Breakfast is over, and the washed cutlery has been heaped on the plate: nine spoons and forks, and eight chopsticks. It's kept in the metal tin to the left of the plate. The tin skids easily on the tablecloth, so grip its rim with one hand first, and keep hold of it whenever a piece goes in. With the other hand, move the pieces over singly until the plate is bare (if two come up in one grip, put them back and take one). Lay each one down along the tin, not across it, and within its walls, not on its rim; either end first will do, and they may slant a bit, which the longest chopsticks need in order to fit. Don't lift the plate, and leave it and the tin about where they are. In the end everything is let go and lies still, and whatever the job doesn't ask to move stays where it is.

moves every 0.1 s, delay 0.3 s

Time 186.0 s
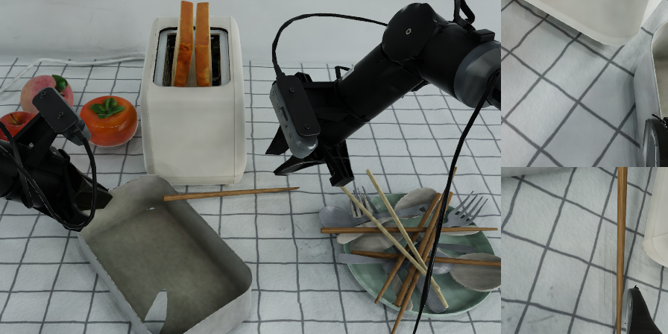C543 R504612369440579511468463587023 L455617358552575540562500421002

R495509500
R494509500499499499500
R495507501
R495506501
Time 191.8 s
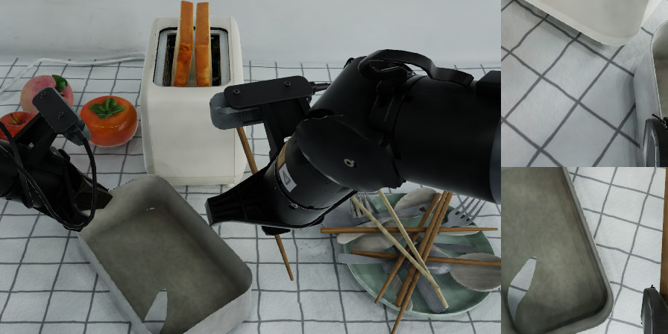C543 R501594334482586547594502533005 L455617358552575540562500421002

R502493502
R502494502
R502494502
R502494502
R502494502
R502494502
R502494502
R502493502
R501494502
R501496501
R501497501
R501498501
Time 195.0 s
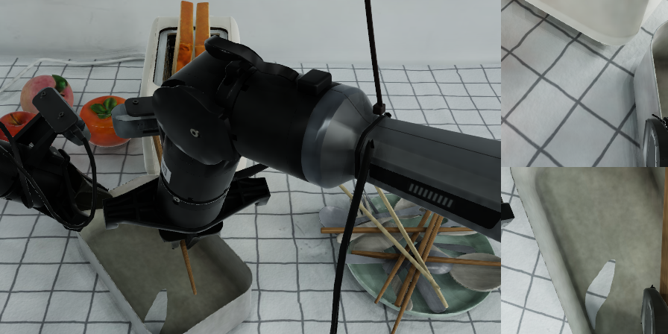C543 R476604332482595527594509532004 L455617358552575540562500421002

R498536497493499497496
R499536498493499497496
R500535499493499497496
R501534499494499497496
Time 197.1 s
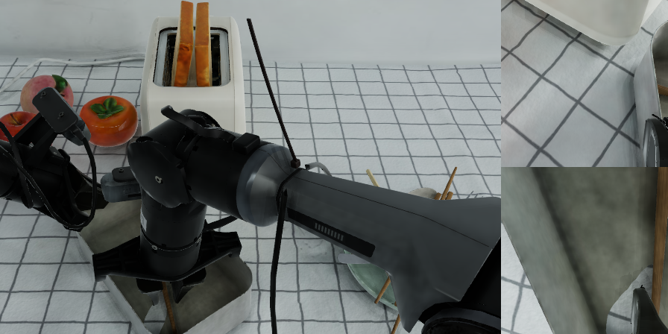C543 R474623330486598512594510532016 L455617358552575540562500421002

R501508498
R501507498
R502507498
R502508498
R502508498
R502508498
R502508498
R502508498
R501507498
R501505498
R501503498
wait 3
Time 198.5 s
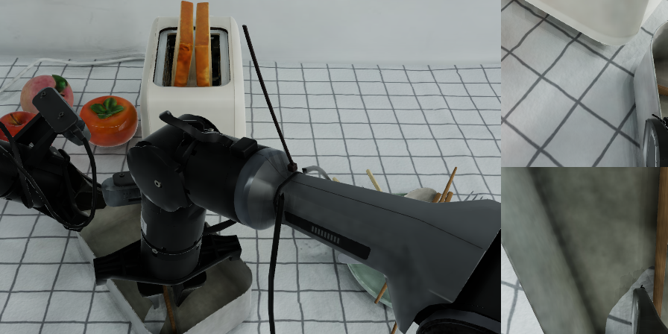C543 R474624330487598512594509532016 L455617358552575540562500421002

hold
R500489499502500502500
R500477500503500504500
R499458501506500507500
R496442503508500509500
R511442506510499506500
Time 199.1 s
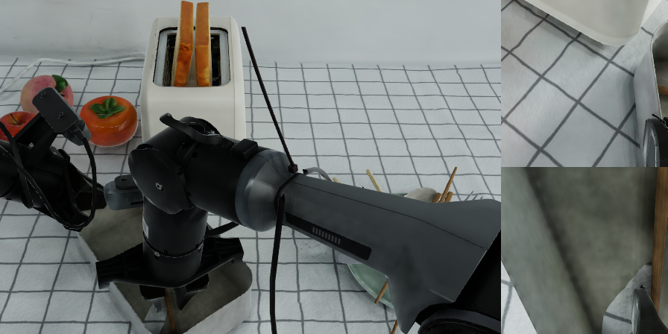C543 R475624329488599511594508532016 L455617358552575540562500421002

R527449507512498500500
R550468510513497491500
R566482516514496485500
R575491519514496483500
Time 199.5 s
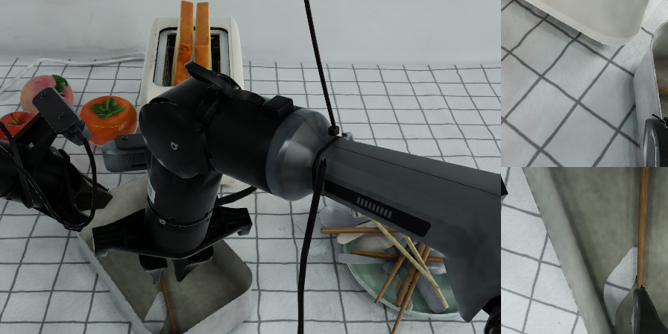C543 R478607329482597518593512534016 L455617358552575540562500421002

R578494520514496483500
R578495520512495479500
R577494520511493474500
R573495518509493472500
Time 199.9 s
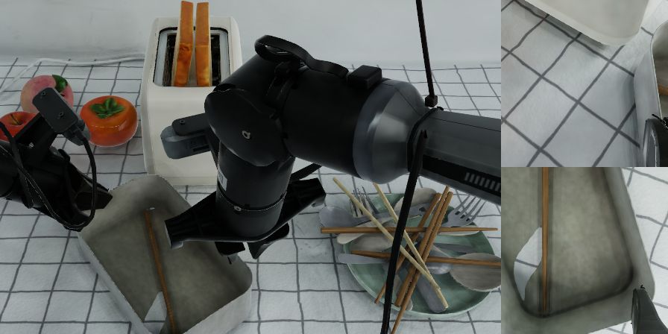C543 R501604332499596529592490537016 L455617358552575540562500421002

R572496516507494472500
R559496512505496478500
R546495510504497483500
R526494507503498490500
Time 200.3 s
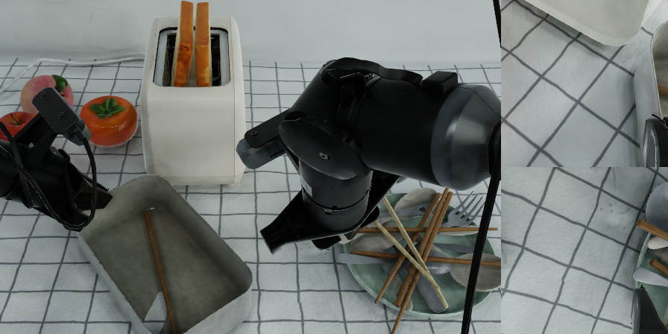C543 R525604338521590538582462542016 L455617358552575540562500421002

R512494504503499495500
R505494503502500498500
R503494502
R502495502
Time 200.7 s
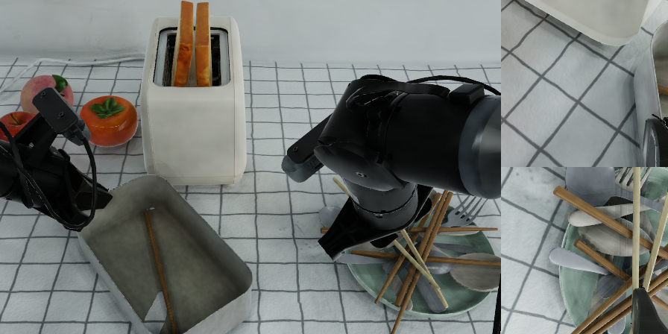C543 R535604340532585541575451544016 L455617358552575540562500421002

R502495502
R502494502
R502495502
R502495502
R502495502
R502495502
R502495502
R502495502
R502495502
R502495502
R502496501
R501498501
hold
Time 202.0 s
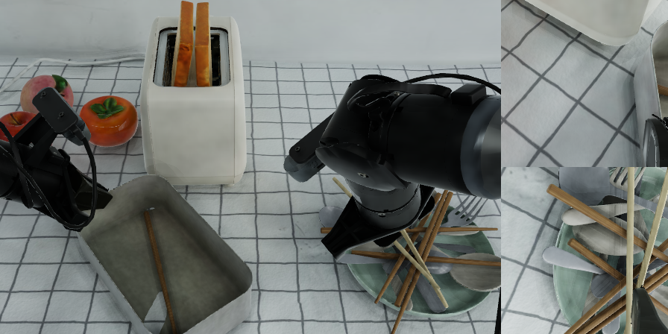C543 R536603340533585541575450543016 L455617358552575540562500421002

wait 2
R501509502501500500506
R502518503501500500506
R502521503
R500522505
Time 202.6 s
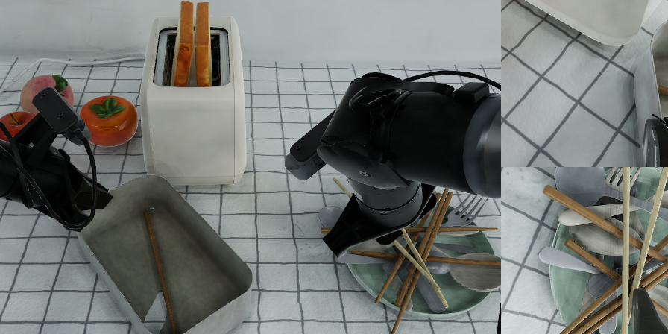C543 R536603340533584542574449543019 L455617358552575540562500421002

R499521505
R499520505
R499517504
R500515504
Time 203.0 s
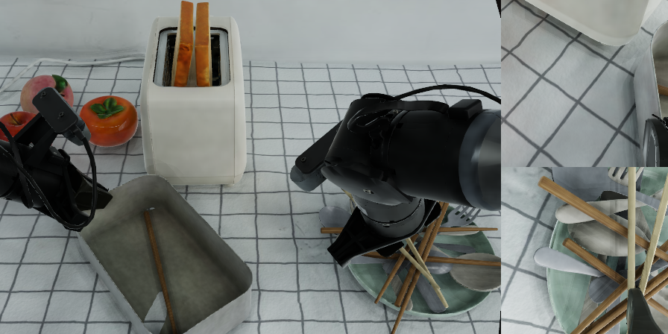C543 R538608341534584542574448542021 L455617358552575540562500421002

R500514504
R500514504
R500514504
R500512503
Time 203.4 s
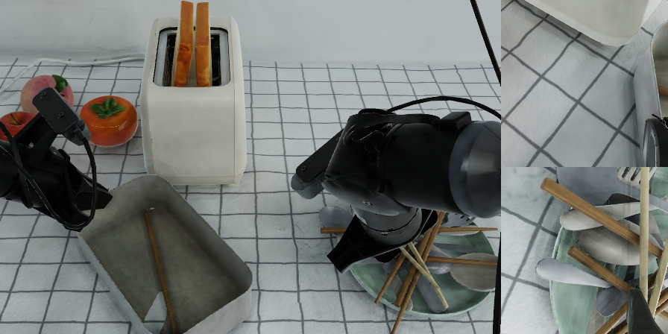C543 R538611342534584542574448542021 L455617358552575540562500421002

R499510502
R498508501
R498507500
R498507500
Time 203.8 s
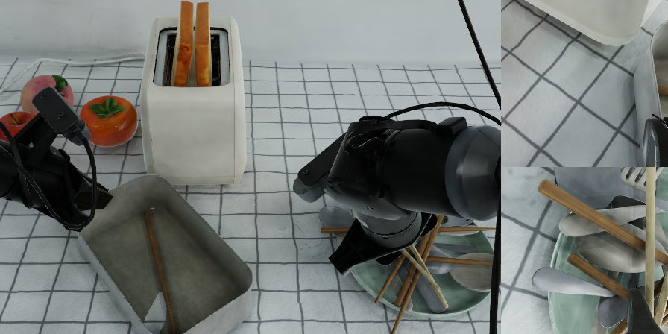C543 R539613343534584542574448542021 L455617358552575540562500421002

R498507500
R498506500
R498506500
R498505500
R498505500
R498504500
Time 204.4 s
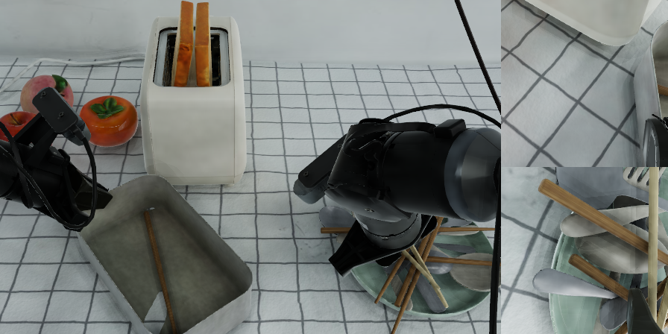C543 R539614342534584542574448542021 L455617358552575540562500421002

R499503500
R499503500
R499503500
R499502500
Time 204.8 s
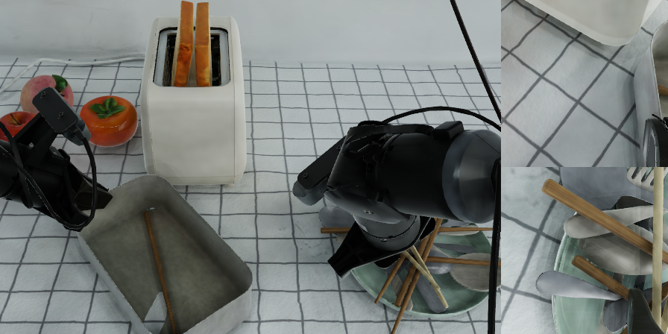C543 R539614343534584542575449542021 L455617358552575540562500421002

R499502500
R499502500
R499502500
R499502500
R499502500
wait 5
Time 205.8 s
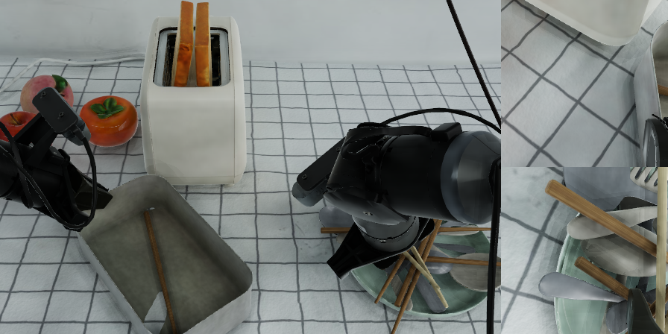C543 R539615343534584542575449542021 L455617358552575540562500421002

R500500500500500500478
R500500500500500500478
R500500500500500500491
hold
hold
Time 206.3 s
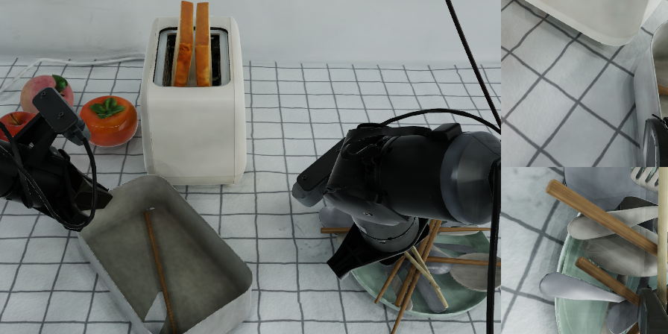C543 R539615343534584542575449542004 L455617358552575540562500421002

hold
R500489501
R501478501
R502461500
R504446497
R506451495500504516497
R506464493498507532497
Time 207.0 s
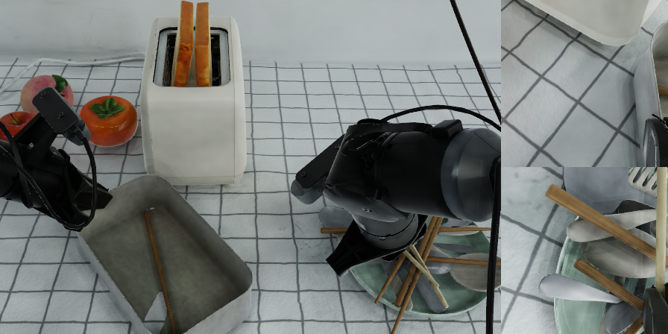C543 R538612343533584543574449543004 L455617358552575540562500421002

R505476493498509544497
R501482493498509549497
R497487496500505535497
R495490499501502519497
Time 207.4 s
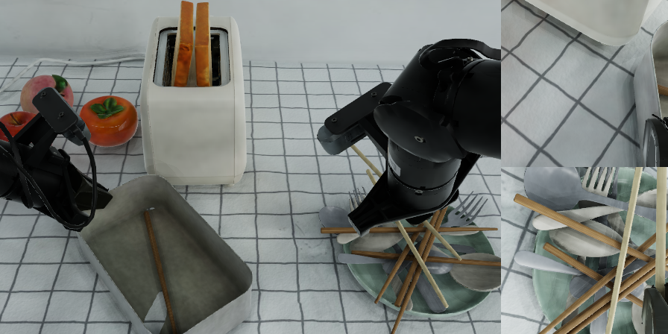C543 R542599341514591539588470537004 L455617358552575540562500421002

R494493500502499507497
R496494501502499502497
R496493501
R496493501
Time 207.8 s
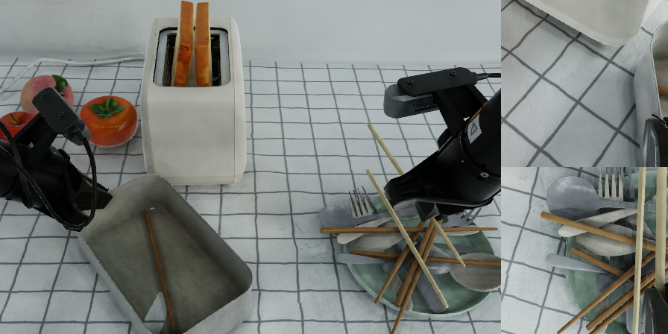C543 R542598340490593537595498532004 L455617358552575540562500421002

R497493501
R497493501
R497493501
R497493501
R498493501
R498493502
R498494501
R497495501
R497495501
R498495501
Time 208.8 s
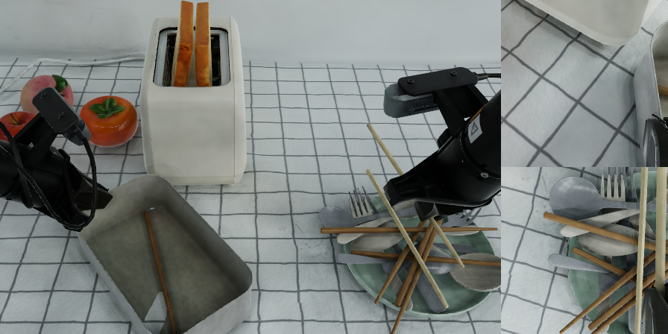C543 R542597340490592537595498532004 L455617358552575540562500421002

R498495501
R498495501
R498495501
R498495501
R497495501
R498496501
R498497501
R498498501
R498498501
R486499499499500502497
R474500498498499503497
R453502495496499504497
R439506492493500505497
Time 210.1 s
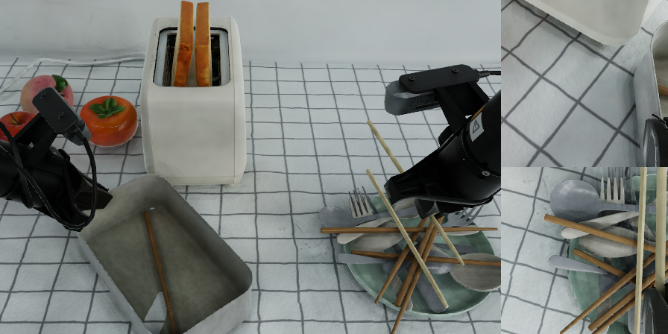C543 R541596340489592538595498532004 L455617358552575540562500421002

R428510489491500505497
R424511487489501506497
R423512487490501505497
R423512486490501505497
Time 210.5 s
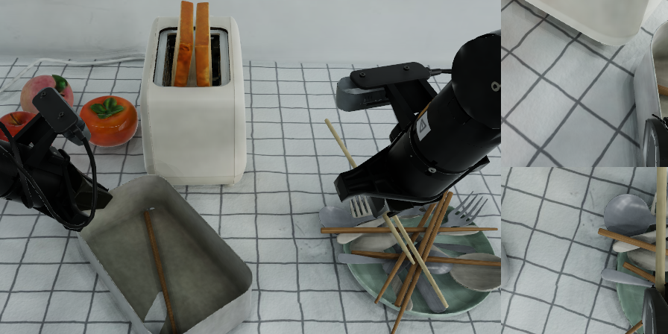C543 R524597339484592535594504534004 L455617358552575540562500421002

R423513486491500504497
R423514486491500504497
R432514486491500503497
R440514487491501503497
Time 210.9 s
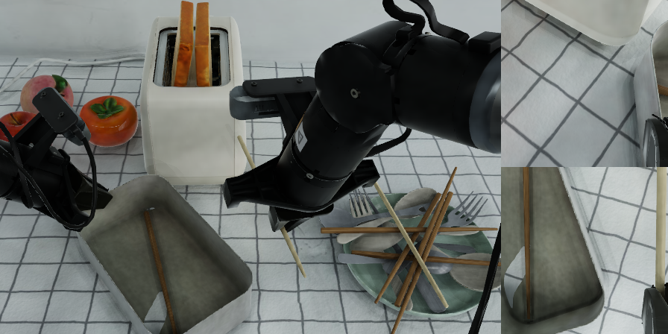C543 R498600336478594527593512534004 L455617358552575540562500421002

R460518490493501502497
R476522492495501501497
R489527495496500499497
R494528498
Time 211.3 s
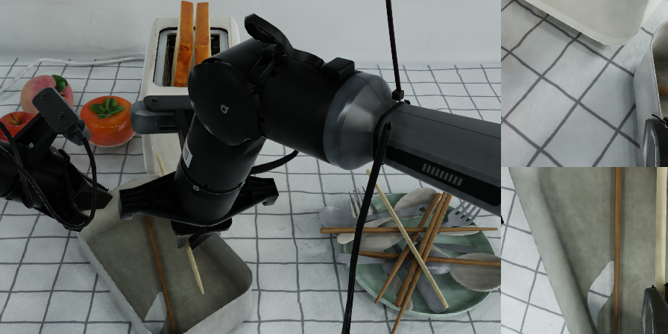C543 R477604334474594521593519532004 L455617358552575540562500421002

R495529499
R497530499
R497531498
R497530498
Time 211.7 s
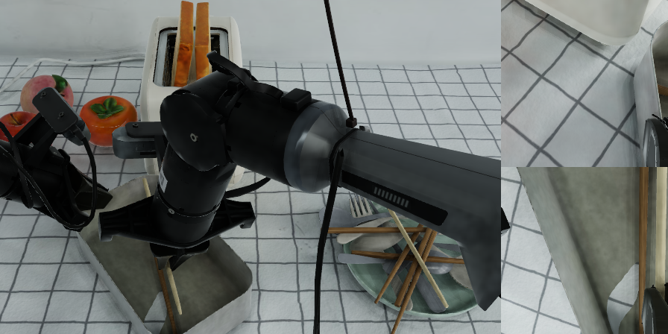C543 R475612333475595518593519531004 L455617358552575540562500421002

R498521498
R498512498
R498506498
R498504498
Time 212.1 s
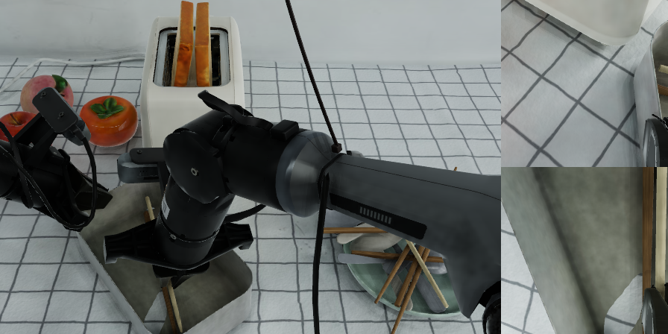C543 R475620333475595518593519531004 L455617358552575540562500421002

R499504498
R499504498
R499504498500500500514
R499504497500500500509
R499504497499500500505
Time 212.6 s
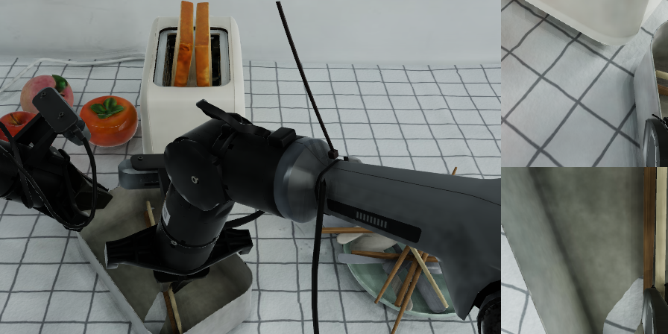C543 R474621333475595518593519531004 L455617358552575540562500421002

R498502497
R498501498
R498501498
R498501498
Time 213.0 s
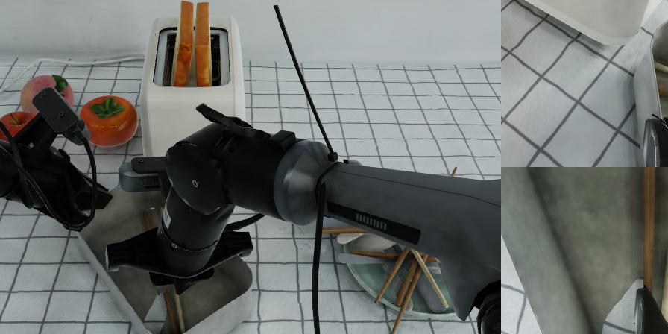C543 R475621333474595519593519531012 L455617358552575540562500421002

R498501498
R498501498
R498502498
R499502498
R500502498
R500502498
R500502498
R500502498
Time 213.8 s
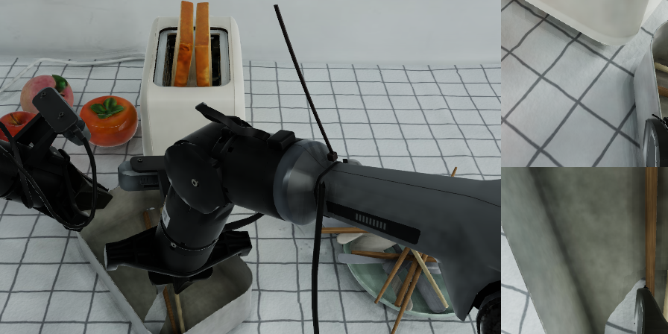C543 R474621333474595518593519531012 L455617358552575540562500421002

R500502498
R500502498
hold
R501487499
R501474499
R505456499
R508442499
R532449499504501501511
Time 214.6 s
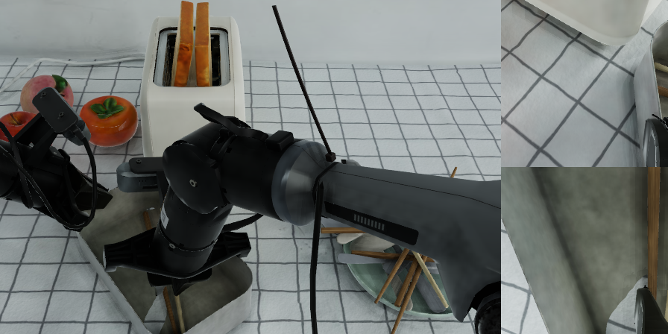C543 R474620332475595517593519531012 L455617358552575540562500421002

R556463500507502501511
R575482502508503501506
R583493506509503501500
R585497507510502502500
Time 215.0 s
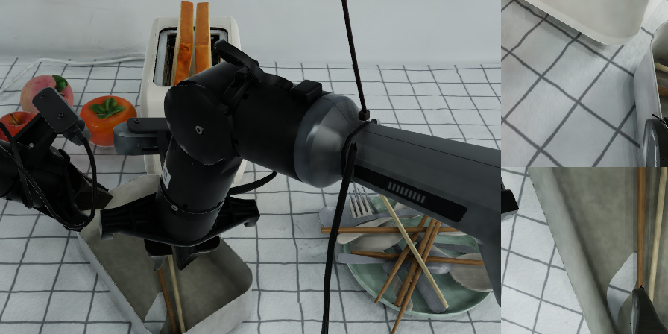C543 R481605329474595518593519531022 L455617358552575540562500421002

R584498506510502502500
R583498505511502502500
R582499504512502502500
R579499503512502502500
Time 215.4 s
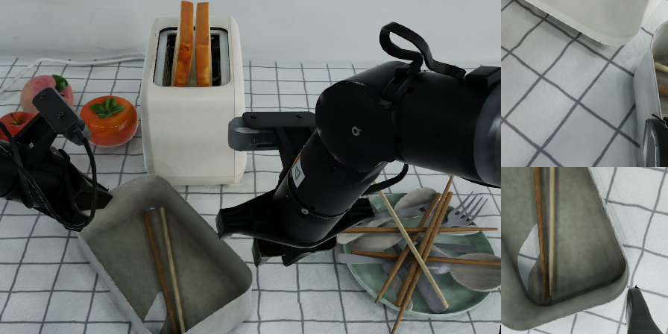C543 R509604330475593526594517529022 L455617358552575540562500421002

R577499503512502502500
R561499503510501501500
R548498503508501501500
R527498503506500500500
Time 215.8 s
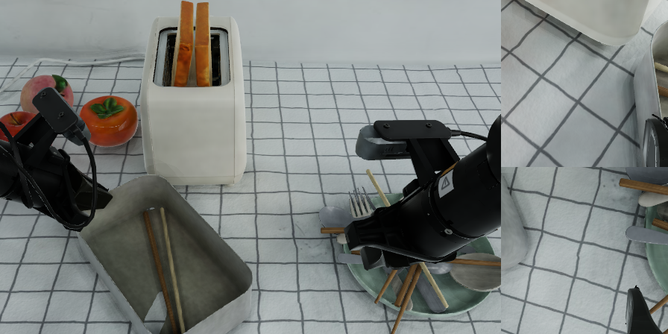C543 R536604330474590535595517528022 L455617358552575540562500421002

R513497502504500500500
R506497502503500500500
R504497502
R504498502
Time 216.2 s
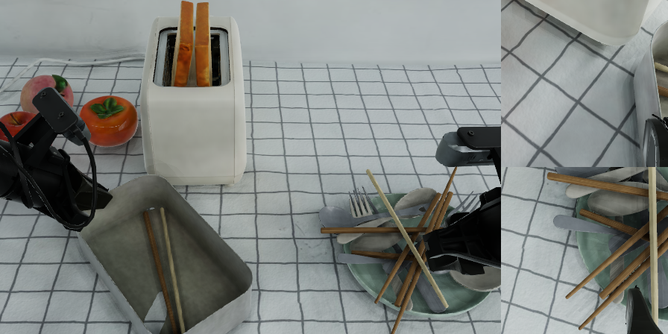C543 R546604330472587540594517528022 L455617358552575540562500421002

R504498502
R504498502
R504498502
R504498502
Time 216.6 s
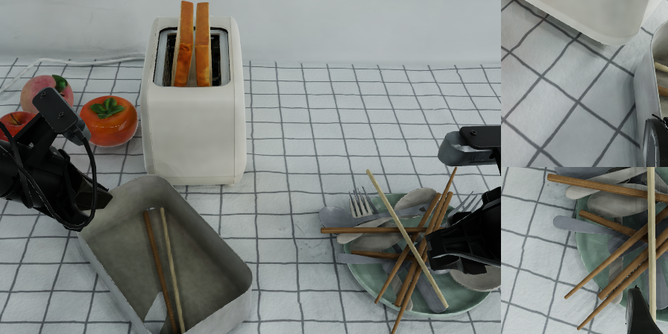C543 R546604330472587540594517529022 L455617358552575540562500421002

R504498502
R504499501
R502499500
R502499500
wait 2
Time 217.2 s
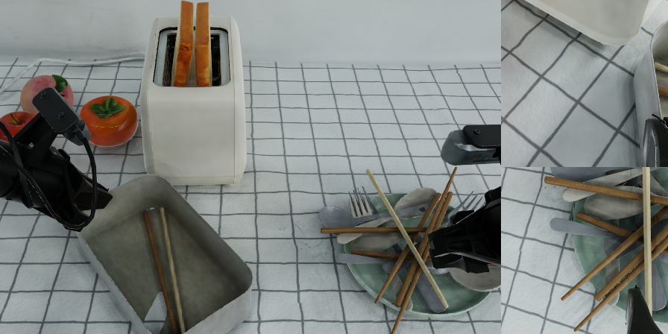C543 R547604330472587541594516529022 L455617358552575540562500421002

R501510502
R500519503
R499522504
R499523504
R498520503
R498518503
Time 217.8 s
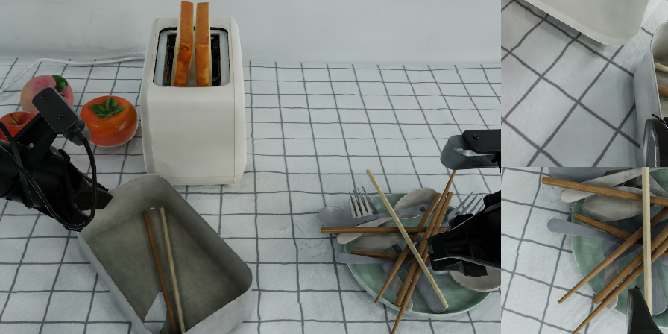C543 R547607331472586543594516529022 L455617358552575540562500421002

R498515502
R497513501
R497512501
R497513502
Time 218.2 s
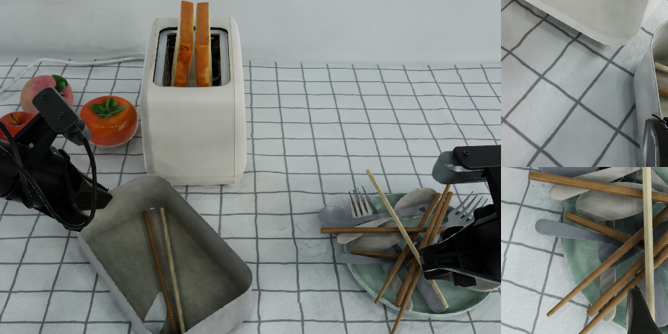C543 R547612333472586543595516528022 L455617358552575540562500421002

R496513501
R496511500
R496508499
R497506499
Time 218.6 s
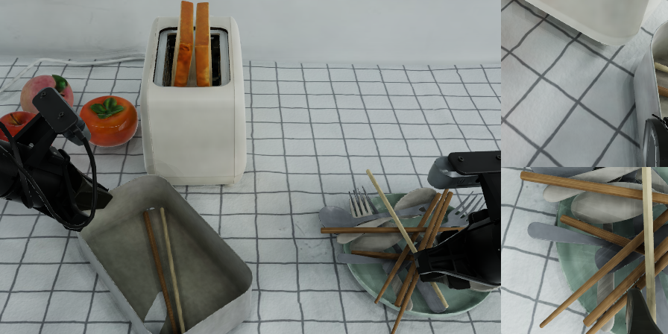C543 R546614334473586543595516528022 L455617358552575540562500421002

R498505498
R498505498
R498505498
R498505498
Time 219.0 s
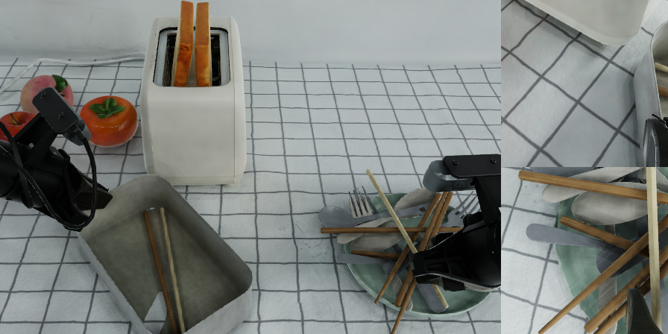C543 R546615334472586543595516528022 L455617358552575540562500421002

R498505498
R498505498
R498505498
R499504498
R499502499
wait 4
